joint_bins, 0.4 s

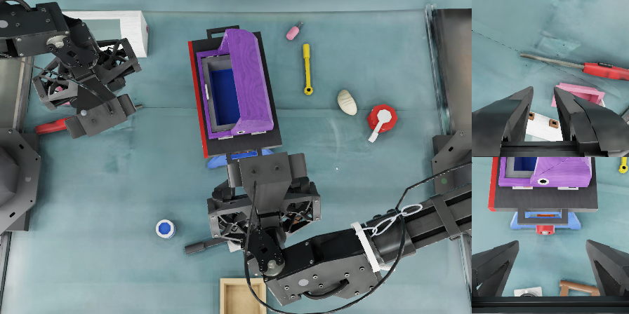R joints 21 22 -3 -43 85 110, -23 -30 164, 71 11 -70, 17 -99 1, 64. L joints 26 -12 34 -1 67 89, 125 223 140, 0 0 -100, -46 89 0, 19. Camera -155 2 783, 26 0 -97, 1 -100 0

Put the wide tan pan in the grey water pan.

134 101 154 130 132 132 255 94 133 123 129 128 71 82
